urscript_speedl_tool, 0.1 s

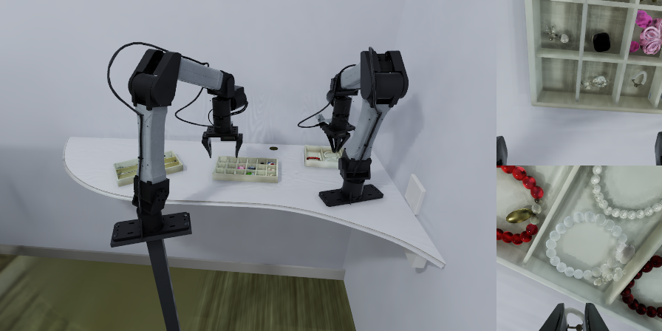R 325 486 974, 1 100 1, 90 -2 44, 12. L -84 463 887, 0 100 0, 100 0 1, 86. Camera 561, 0 50 87, 100 0 0

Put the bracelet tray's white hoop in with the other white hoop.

speedl(in_tool([0.092, -0.240, -0.003, -0.04, -0.01, -0.68]), a=5) # right
rq_move(237) # right
speedl(in_tool([0.005, -0.232, -0.026, -0.02, 0.06, -0.20]), a=5) # left
rq_move(0) # left
